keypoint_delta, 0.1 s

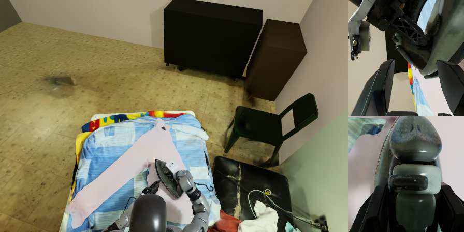R 8 994 384, -45 78 44, 71 2 70, 38. L -56 958 307, 61 24 75, -15 97 -19, 46. Camera 1107, 2 78 63, 100 -3 0

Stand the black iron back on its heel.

R519479480503465552448463499 L500500500499504499501496501
